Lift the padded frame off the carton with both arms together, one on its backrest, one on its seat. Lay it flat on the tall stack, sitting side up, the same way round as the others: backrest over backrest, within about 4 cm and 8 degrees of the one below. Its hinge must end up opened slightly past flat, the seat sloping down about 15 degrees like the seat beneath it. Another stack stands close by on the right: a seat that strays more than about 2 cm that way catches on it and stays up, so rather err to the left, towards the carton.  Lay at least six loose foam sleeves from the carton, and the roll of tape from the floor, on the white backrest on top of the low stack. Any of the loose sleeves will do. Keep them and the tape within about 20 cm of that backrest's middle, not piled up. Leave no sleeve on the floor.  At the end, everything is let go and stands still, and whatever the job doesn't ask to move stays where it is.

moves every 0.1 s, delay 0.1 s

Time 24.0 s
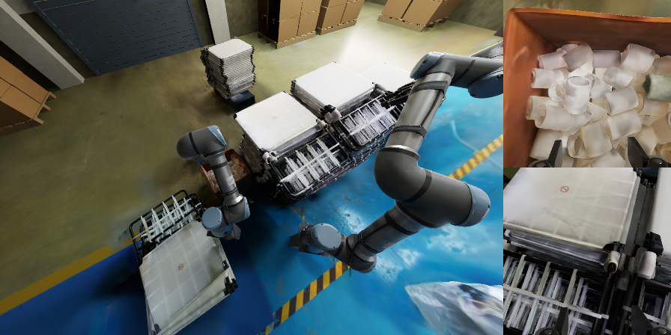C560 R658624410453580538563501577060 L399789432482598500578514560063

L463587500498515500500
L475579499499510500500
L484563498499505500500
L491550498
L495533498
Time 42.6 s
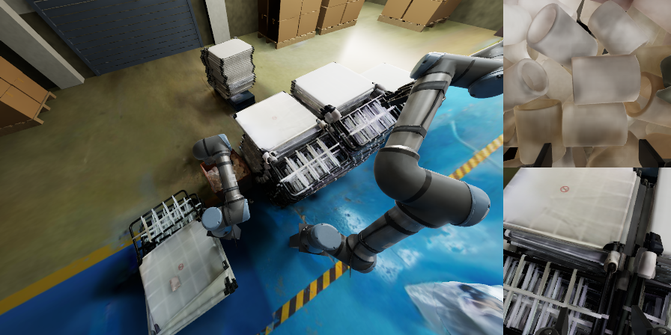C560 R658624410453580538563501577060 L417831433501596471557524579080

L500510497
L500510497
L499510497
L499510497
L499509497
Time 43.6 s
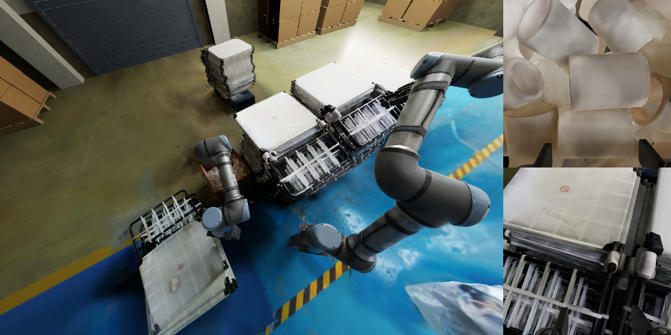C560 R658624410453580538563501577060 L417837432501596471557524579080

L499505498
L499504499
L499501499500500500487
L499499500500500500487
L499498500500500500482
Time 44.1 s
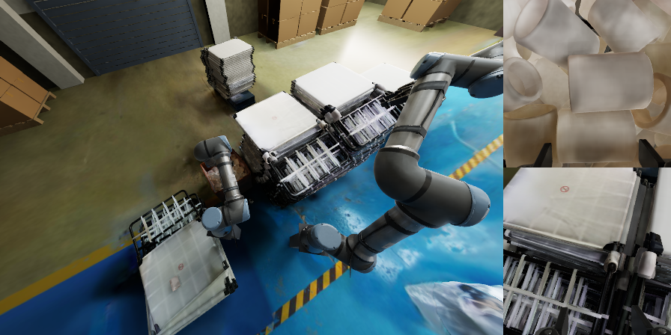C560 R658624410453580538563501577060 L417838431501596471557524579080

L500497501500500500482
L500496501500500500470
L500495501500500500473
L500495501500500500476
L500496501500500500477
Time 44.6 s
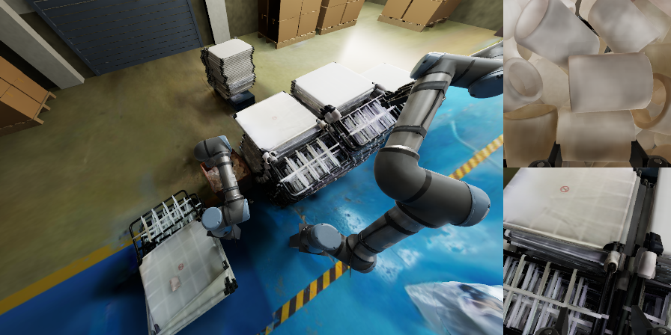C560 R658624410453580538563501577060 L417838431500596471557524579063

L500497500500500500478
L500498500500500500478
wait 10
L500491501
L500482503
L500466505
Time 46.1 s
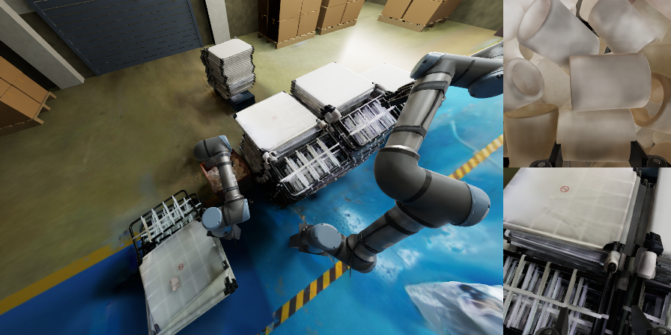C560 R658624410453580538563501577060 L417836432500596471557524579062

L500453507
L492446497500498499490
L485442486500496498490
L473442462500492496490
L462443441500489495490
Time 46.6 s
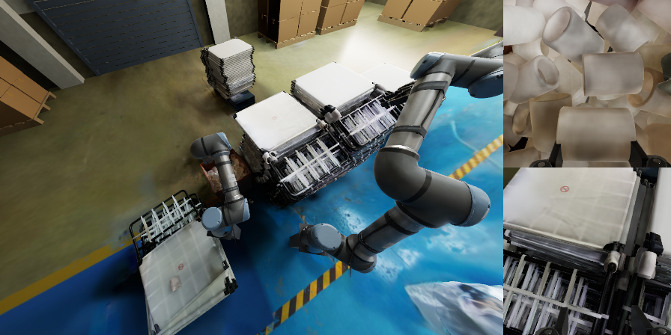C560 R658624410453580538563501577060 L415823431501596471556523579062

L459445422500486494490
L459448409500485493490
L465451399501483493490
L471454393501483493490
L475458389501482493490
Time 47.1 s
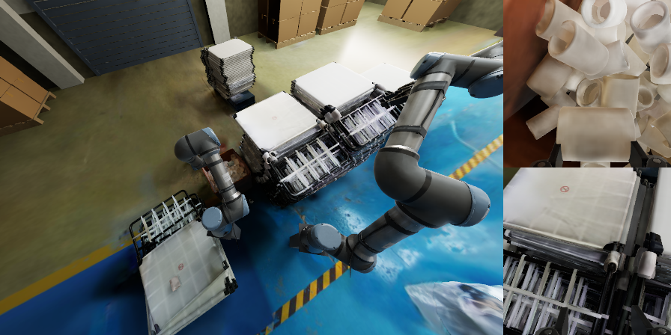C560 R658624410453580538563501577060 L404807408511595472546520586062

L477461387502482493490
L476465386502482494490
L474468386502482495490
L471472386502481497490
L468475386502481498490
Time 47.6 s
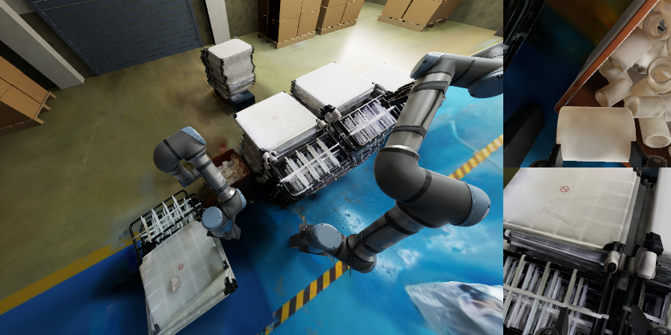C560 R658624410453580538563501577060 L396795374523594476530516594062

L466479385502481499490
L465482385501482500490
L465485384501482501490
L466487384500483501490
L469489383499483502490
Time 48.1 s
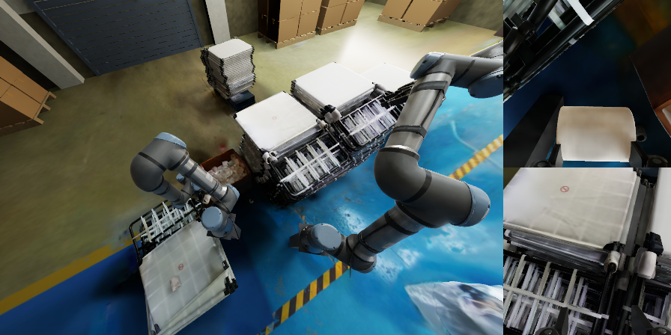C560 R658624410453580538563501577060 L386789339528595483512515598062

L472490382498483502490
L476491381499482502490
L479491380499481502490
L481492379501479503490
L483492379502478504490
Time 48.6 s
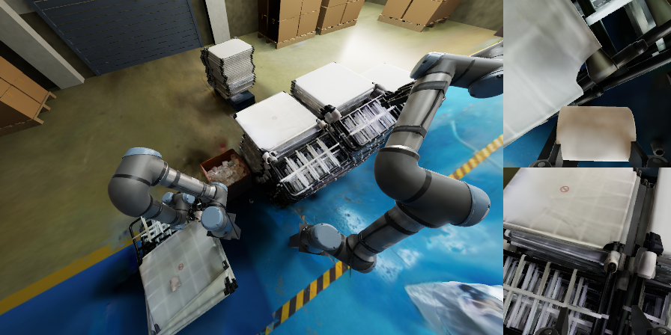C560 R658624410453580538563501577060 L377785304529595487493515599062

L484493378502477506490
L485494378503477507490
L486494377503477509490
L487495377503478511490
L489495376502479513490
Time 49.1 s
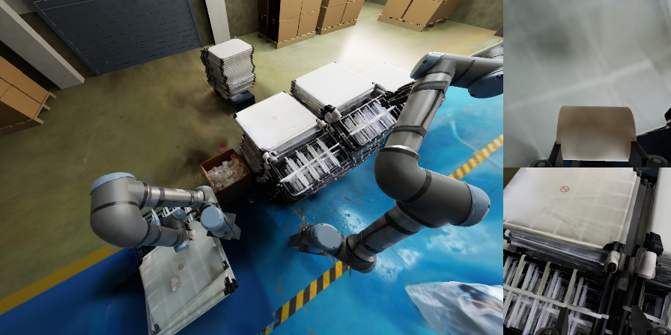C560 R658624410453580538563501577060 L373783268525597496470512595062

L493495375501480514490
L502495375499481514490
L510495376498482514490
L519497386497484512490
L524500396496485511490
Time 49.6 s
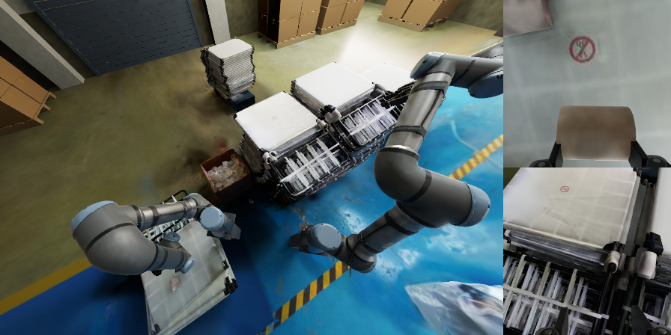C560 R658624410453580538563501577060 L372782231512599501450505586062

L525505415496488508490
L524510432496491507490
L517523454497494504490
L511535472498496503490
L506537485
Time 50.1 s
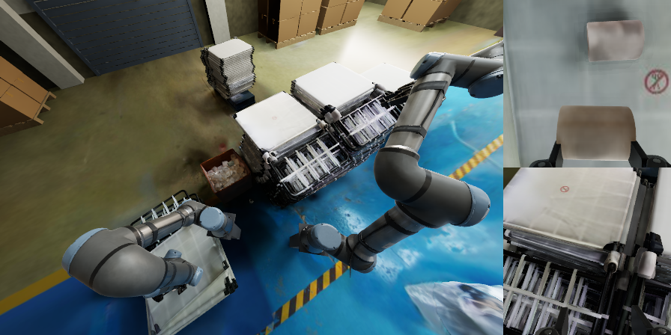C560 R658624410453580538563501577060 L379784207503600498439504580062

L503536493
L502526497
L501517498
L500510499
L500505499
